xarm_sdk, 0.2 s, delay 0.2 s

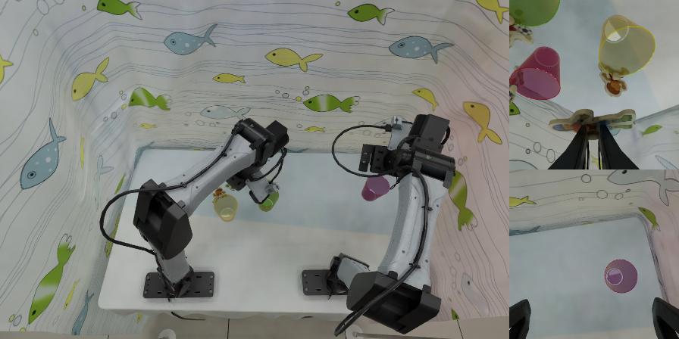R 270 -328 274, 57 -12 -81, -18 -98 1, 97. L 262 65 197, 20 29 -93, -77 64 4, 12. Camera -108 27 891, 50 -2 -87, -2 -100 2
right.set_servo_cartesian([269.8, -328.5, 274.1, 179.1, -35.6, -9.9])
right.set_gripper_position(841)
left.set_servo_cartesian([261.7, 65.5, 197.2, 177.8, 20.8, -130.8])
left.set_gripper_position(100)

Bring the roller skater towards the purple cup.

right.set_servo_cartesian([269.8, -328.5, 274.2, 179.1, -35.6, -9.9])
right.set_gripper_position(847)
left.set_servo_cartesian([264.3, -51.4, 161.4, 181.4, 24.5, -140.7])
left.set_gripper_position(65)
